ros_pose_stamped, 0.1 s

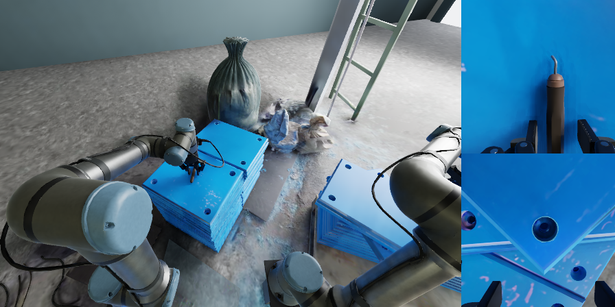R 258 -991 535, 0 2 -100, 100 7 0, 87. L 467 97 454, 1 0 -100, -11 -99 0, 41. Camera -126 -62 1236, 68 -3 -73, -4 -100 1
right_pose: {position: {x: 0.2577, y: -0.9912, z: 0.5350}, orientation: {x: -0.681, y: -0.732, z: -0.009, w: 0.008}}
right_gripper: {position: 0.0870}
left_pose: {position: {x: 0.4671, y: 0.0970, z: 0.4540}, orientation: {x: 0.999, y: -0.054, z: 0.003, w: 0.000}}
left_gripper: {position: 0.0414}

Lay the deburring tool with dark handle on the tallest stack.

right_gripper: {position: 0.0876}
left_pose: {position: {x: 0.4669, y: 0.0971, z: 0.4518}, orientation: {x: 0.999, y: -0.054, z: 0.000, w: -0.001}}
left_gripper: {position: 0.0017}
